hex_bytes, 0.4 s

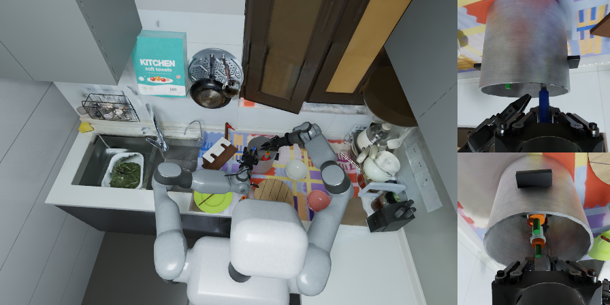R 217 1173 759, -68 71 18, -26 0 -97, 22. L 169 1152 732, 34 36 87, -93 0 37, 17. Camera 1349, 2 85 52, 100 -2 0

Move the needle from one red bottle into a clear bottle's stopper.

7FA7EE85980A7F9807C1F7FF801804800800800F7D
